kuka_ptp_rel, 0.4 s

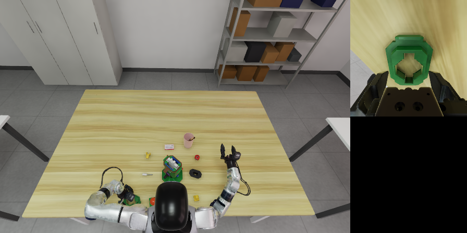R joints -21 -29 -41 -5 39 41 21, 375 -322 262, 100 1 8, -4 94 34, 66. L joints -43 96 -82 -7 -3 -21 -46, 145 250 39, -11 -24 -96, 91 -41 -1, 68. Camera -130 5 1116, 65 -2 -76, 0 -100 3

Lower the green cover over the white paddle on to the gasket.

R: GRIP(66.1)
L: PTP_REL {A1 0.67, A2 -1.71, A3 -0.51, A4 1.12, A5 0.82, A6 0.60, A7 1.22}
L: GRIP(69.0)
